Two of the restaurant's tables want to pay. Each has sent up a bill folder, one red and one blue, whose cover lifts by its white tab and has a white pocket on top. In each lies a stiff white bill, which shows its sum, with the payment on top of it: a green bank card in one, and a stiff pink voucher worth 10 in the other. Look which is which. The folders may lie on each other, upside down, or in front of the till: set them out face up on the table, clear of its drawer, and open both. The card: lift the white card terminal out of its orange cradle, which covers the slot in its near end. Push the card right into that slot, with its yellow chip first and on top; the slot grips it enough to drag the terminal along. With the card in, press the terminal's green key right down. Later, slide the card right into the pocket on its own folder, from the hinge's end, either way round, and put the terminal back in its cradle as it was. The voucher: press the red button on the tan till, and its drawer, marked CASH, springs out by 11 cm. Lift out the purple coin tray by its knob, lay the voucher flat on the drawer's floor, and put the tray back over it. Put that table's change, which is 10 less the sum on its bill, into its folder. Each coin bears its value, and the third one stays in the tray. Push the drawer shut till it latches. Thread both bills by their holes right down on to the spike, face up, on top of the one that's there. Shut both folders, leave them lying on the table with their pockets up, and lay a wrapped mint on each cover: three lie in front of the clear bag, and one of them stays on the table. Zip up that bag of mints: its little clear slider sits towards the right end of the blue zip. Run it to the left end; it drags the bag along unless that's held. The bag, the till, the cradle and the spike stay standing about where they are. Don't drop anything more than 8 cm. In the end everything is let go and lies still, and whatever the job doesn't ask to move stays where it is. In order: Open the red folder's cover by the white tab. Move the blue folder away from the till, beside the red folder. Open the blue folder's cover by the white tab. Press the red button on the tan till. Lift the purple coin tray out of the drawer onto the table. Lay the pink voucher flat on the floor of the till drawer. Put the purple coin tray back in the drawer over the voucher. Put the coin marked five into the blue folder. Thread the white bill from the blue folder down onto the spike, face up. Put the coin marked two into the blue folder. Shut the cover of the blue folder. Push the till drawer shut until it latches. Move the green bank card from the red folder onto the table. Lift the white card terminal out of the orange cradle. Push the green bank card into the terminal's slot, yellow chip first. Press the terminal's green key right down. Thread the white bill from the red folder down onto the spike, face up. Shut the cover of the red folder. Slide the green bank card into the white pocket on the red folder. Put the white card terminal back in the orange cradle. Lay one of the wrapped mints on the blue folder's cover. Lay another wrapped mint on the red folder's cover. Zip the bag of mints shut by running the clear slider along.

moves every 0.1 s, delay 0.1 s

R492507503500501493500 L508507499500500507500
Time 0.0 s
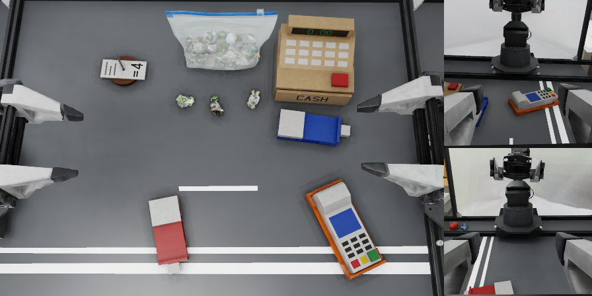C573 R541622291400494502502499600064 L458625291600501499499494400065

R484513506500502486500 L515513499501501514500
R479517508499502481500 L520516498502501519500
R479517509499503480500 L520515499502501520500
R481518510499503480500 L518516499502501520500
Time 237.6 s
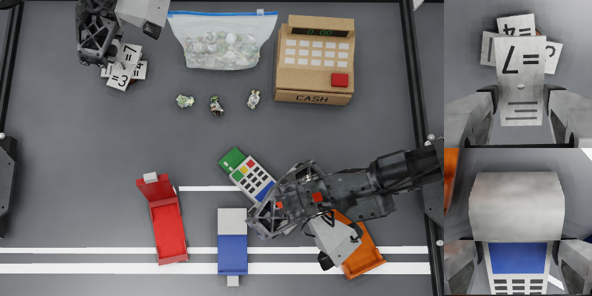C573 R524704286485598512429498430055 L451687354497600497483496402038

L501498498
L501498498
L501498498
L502498498
L501498498
L501498498
L501498498
L502498498
L501498498
L501498498
L501498498
L502498498
L501498498
L502499497
L502500495
L501503496
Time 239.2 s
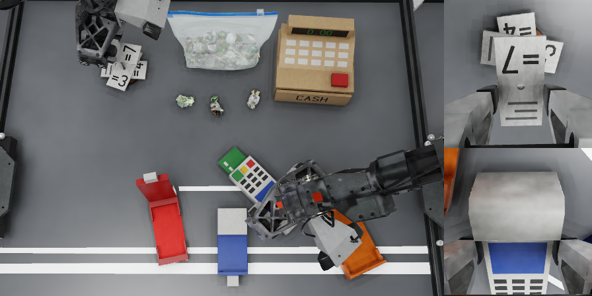C573 R524704286485598512429498430055 L451687354497600497483497402038

L500505498
L499505500
L499507500
L500508499
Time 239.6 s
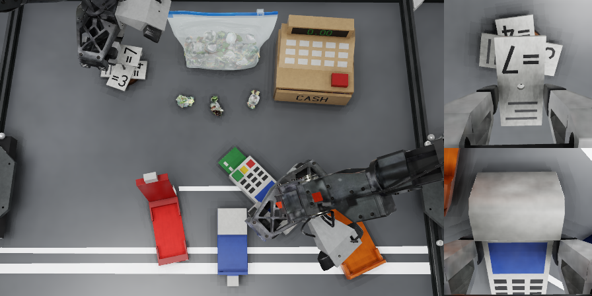C573 R524704286485598512429498430055 L451688354498600498483497402038

L499508499
L499505499
L499503499
L500503499
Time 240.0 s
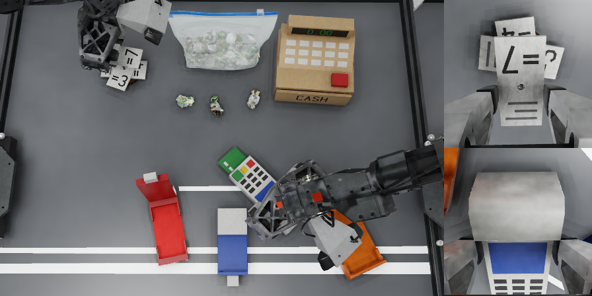C573 R524704286485598512429498430055 L451690354498600498483497402038

L501502500
hold
hold
hold
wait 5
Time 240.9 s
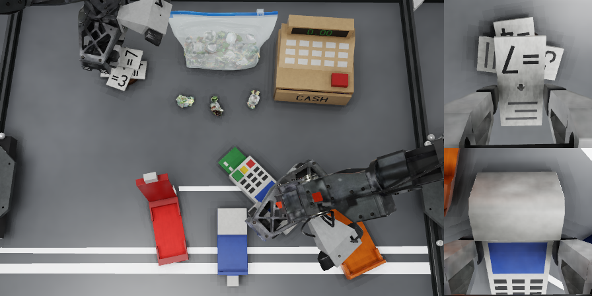C573 R524704286485598512429498430055 L451691354497600497483497402038

L500508500
L499517500
L497524498
L496527497
L496525497
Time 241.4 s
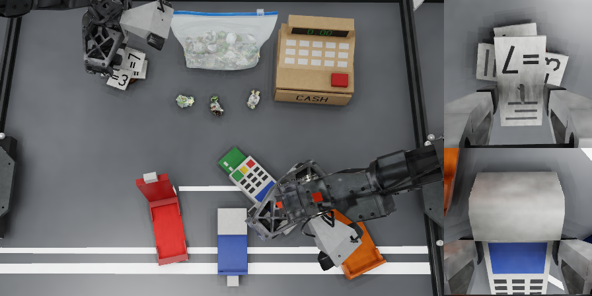C573 R524704286485598512429498430055 L451695354498600498483498402038

L496522497
L496514497
L496508497
L497504498
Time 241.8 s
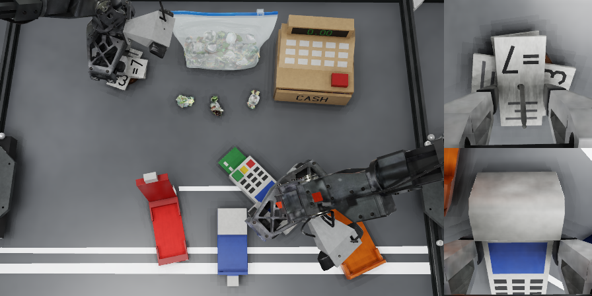C573 R524704286485598512429498430055 L451701354498600498483498402038

L498502498
L498501499499500500516
L498501499499500500516
L499501499500500500514
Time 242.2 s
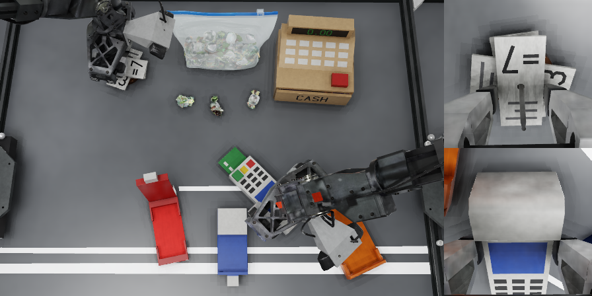C573 R524704286485598512429498430055 L451702354498600498482497402045

L499501499
L499501499
L498501498
L498501498
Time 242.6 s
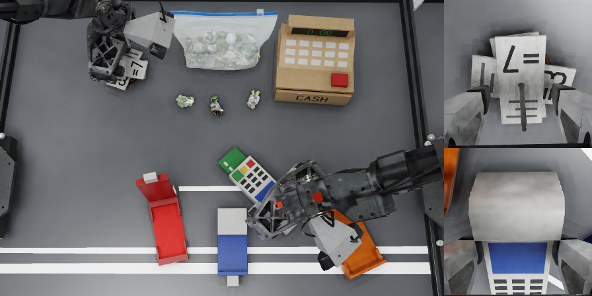C573 R524704286485598512429498430055 L451702354498600498482498402053

L498476500
L500452500501499499500
L504436498500497499500
L506433496499495500500
L506450490494490505500
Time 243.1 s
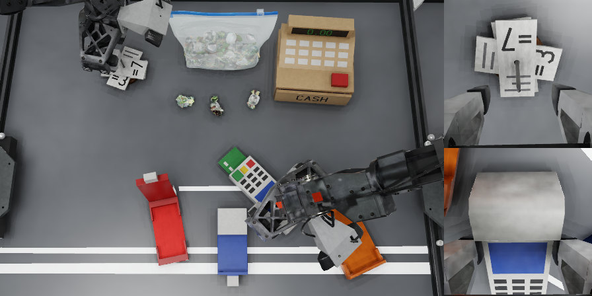C573 R524704286485598512429498430055 L451689354496600496484496401053

L507463487491486508500
L507470486490484509500
L506475485489484510500
L506474485490484509500
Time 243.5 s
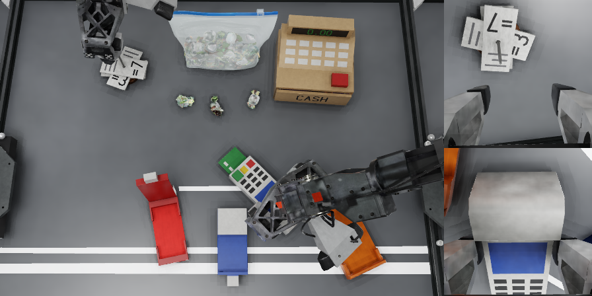C573 R524704286485598512429498430055 L452676350488598485502485401053

L507474485490484509500
L506475485490483509488
L505476485489483509488
L505476485489483509493
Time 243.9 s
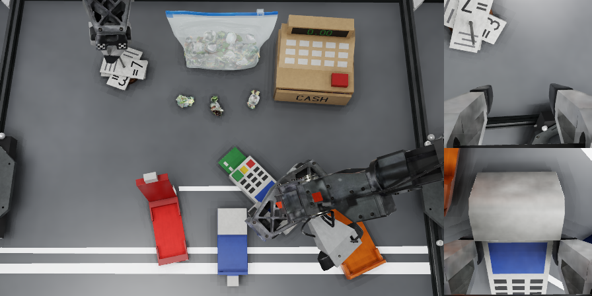C573 R524704286485598512429498430055 L453668345481594470525475406046

L506477485489483509500
L507479483489484510500
L507481483489484510500
L507482481489484509500
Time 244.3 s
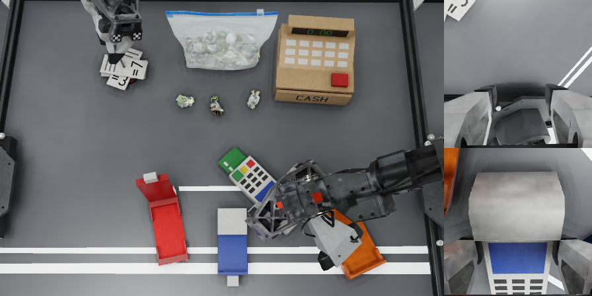C573 R524704286485598512429498430055 L455662340478586454548468418042

L508483480489484509500
L508486477489484509500
L508489474489484510500
L509492473489485510500
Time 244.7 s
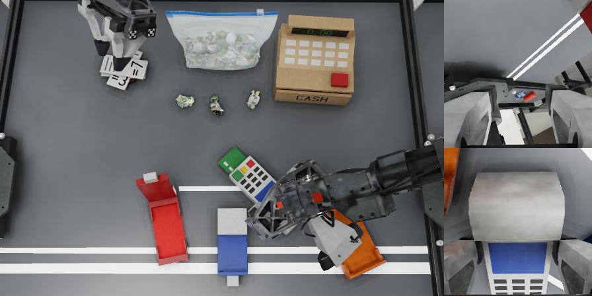C573 R524704286485598512429498430055 L457658333479577439568467434042

L510494471488485509500
L509494471488484509500
L508494471489484509500
L508497472489484509500
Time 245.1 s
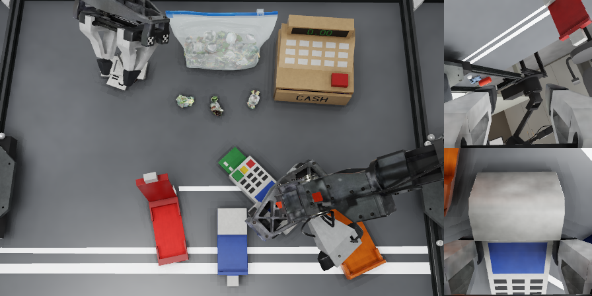C573 R524704286485598512429498430055 L460656324484566427583469454042

L508499472489484508500
L508501472489484508500
L508502473489484509500
L508504474489483509500
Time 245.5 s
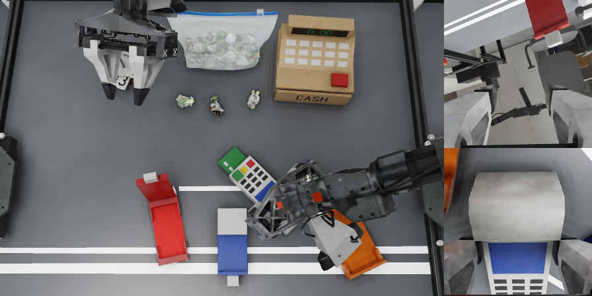C573 R524704286485598512429498430055 L463659316493555417594475476042

L508505474489483509500
L507509476489483509500
L507512476488483510500
L507512475488484510500
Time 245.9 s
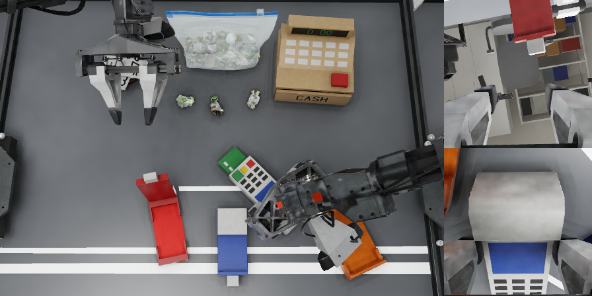C573 R524704286485598512429498430055 L466663308505544410599485499042

L507511476489485509500
L505508481492489507500
L504506483494492505500
L503503484496495503500
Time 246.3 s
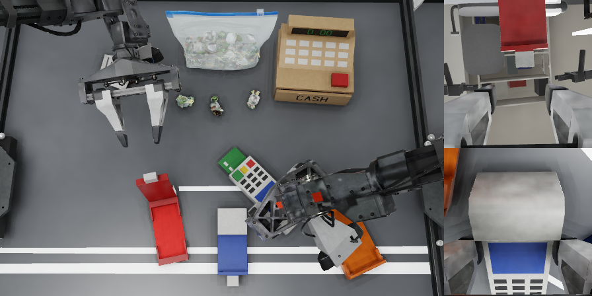C573 R524704286485598512429497430055 L468667301516536408599495516042

L503502485497497502500
L502500487497498502500
L502500489497498501500
L501500489497498501500
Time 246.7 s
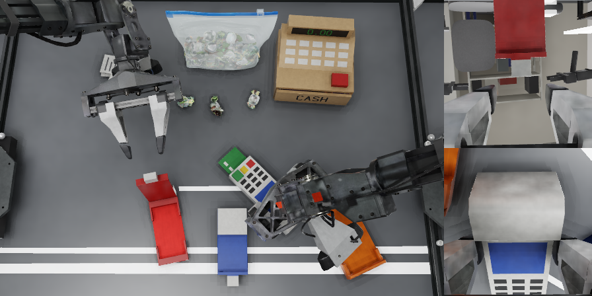C573 R524704286485598512429497430055 L470669298519534408598497519042

L501501488497498501500
L501501490498498502500
L500499492
L499498495
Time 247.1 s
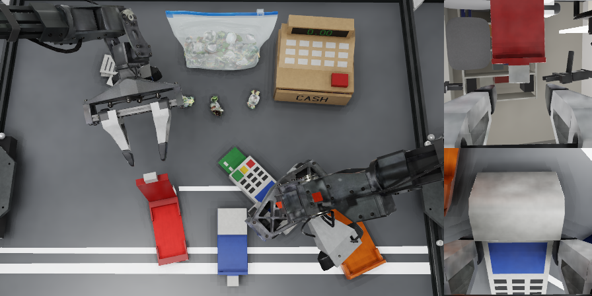C573 R524704286485598512429497430055 L471670295521533408598499522042

L498497496
L498496496
L498496496
L499496497
L499496497
L499496497
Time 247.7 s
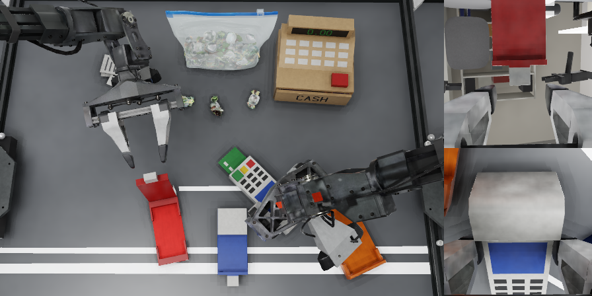C573 R524704286485598512429497430055 L471671295521533408598499522042

L499496497
L499496498
L499496497
L499496498
L499496498
L499496497
L499497497
L499497498
L499497499
L499498499
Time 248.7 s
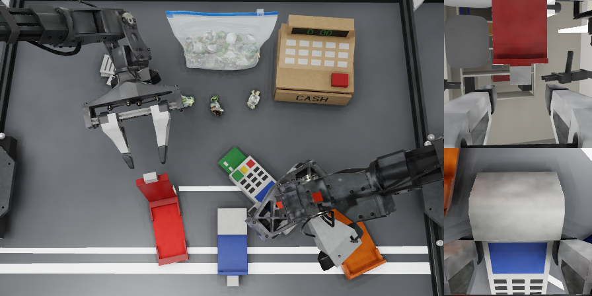C573 R524704286485598512429497430055 L470670294521533408598500522042

L499498499
hold
L499498499
L500497500
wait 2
L501503492498500500500
L502508485497500501500
L502509482498501500500
L503507483
L502506490
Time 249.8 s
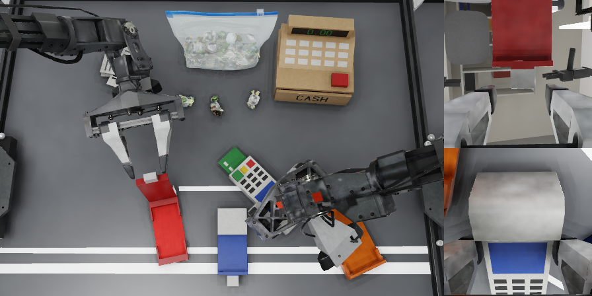C573 R524704286485598512429497430055 L471671289521531407598500522042

L501505496
L501504500
L501503501
L500504501500499500460
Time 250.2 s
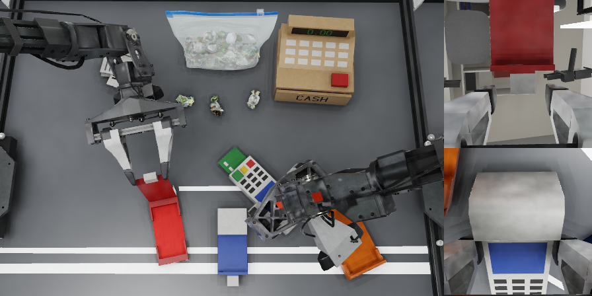C573 R524704286485598512429497430055 L472671288520531407598500521042

L501503501500499500460
L501503501500500500472
L500503501500500500481
L501503501500500500481
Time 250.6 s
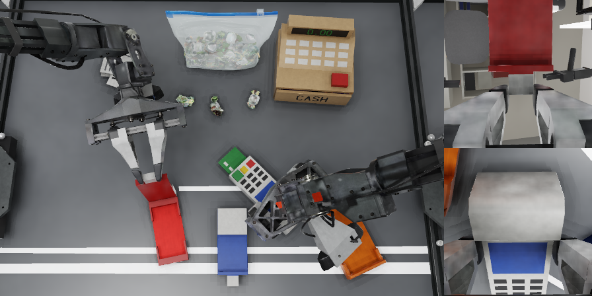C573 R524704286485598512429497430055 L472671288521530407598500522020

L500503501500500500481
L502503492508500501490
L503503483515500503490
L504504477521500503490
L505506476522500504490
L506507477523501504490
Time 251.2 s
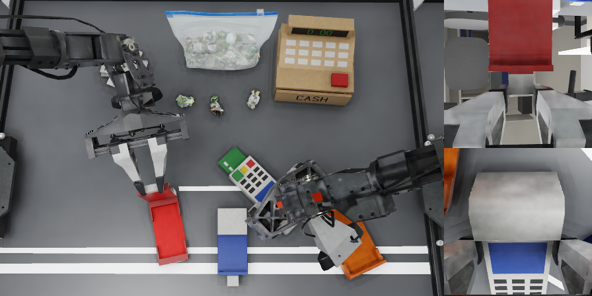C573 R524704286485598512429497430055 L473671282520547414597500522020

L508507479523500503490
L508509479523500503490
L508510480523501503490
L507511480523501503490
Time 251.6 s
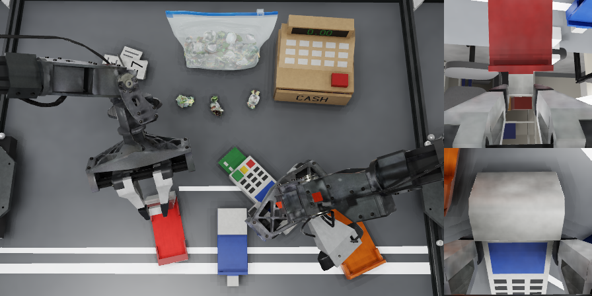C573 R524704286485598512429497430055 L475674274516569429597500523020

L508512482523501502490
L508516483523501503490
L508520484523501504490
L508521485523501504490
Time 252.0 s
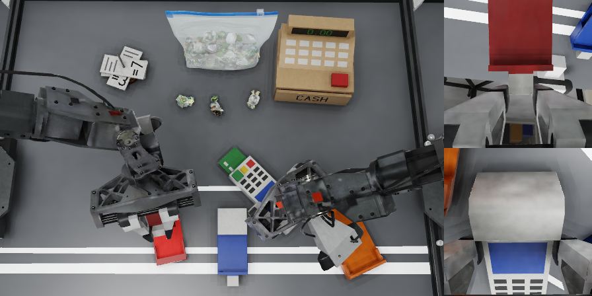C573 R524704286485598512429497430055 L475678268512584447597500523020

L509522486523502503490
L509522487523502503490
L509523489523502503490
L508524490523502503490
